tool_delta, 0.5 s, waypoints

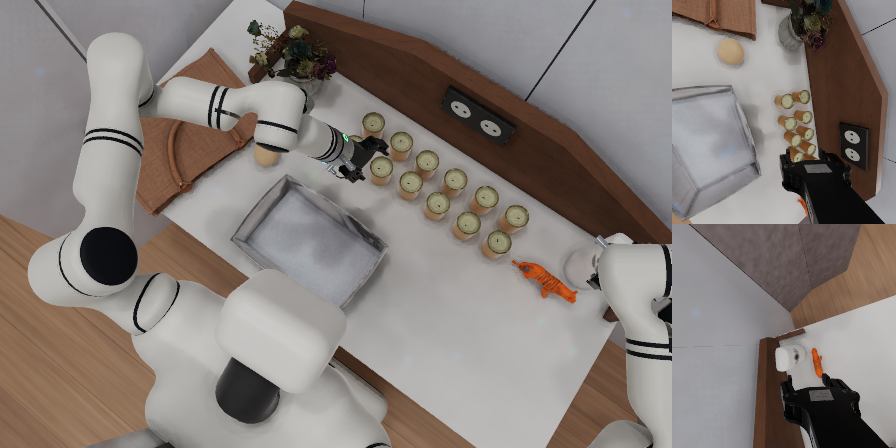R 455 837 164, 34 92 20, -69 39 -61, 61. L 60 912 381, 44 88 17, 67 -45 58, 61. Camera 1118, -1 96 27, 100 1 0

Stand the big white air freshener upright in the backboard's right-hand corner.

R502506485500501500501 L500500500500500500501
